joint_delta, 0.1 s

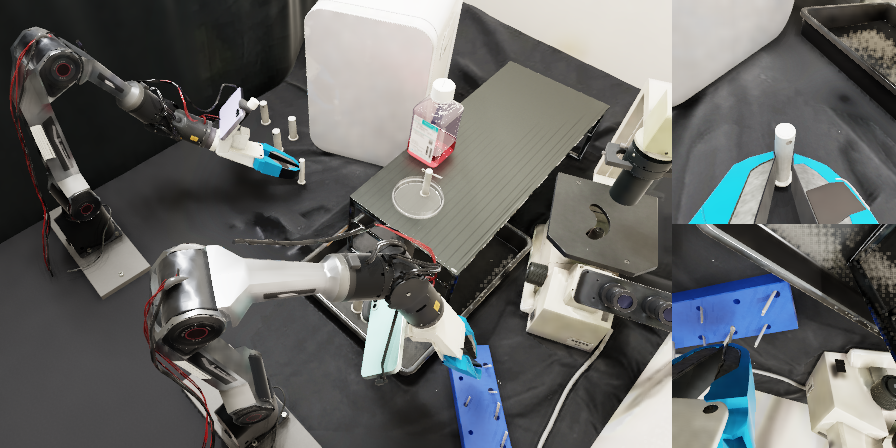R joints -27 77 -50 -12 41 -7, 292 -477 96, 36 -34 -87, 82 55 13, 2. L joints 3 98 -32 65 -41 90, 412 88 51, 62 -59 -52, -57 -79 23, 10. Camera -108 -562 904, 44 44 -79, 71 -71 0

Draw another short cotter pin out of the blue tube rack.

R500500500500500500498 L535527475555447568490
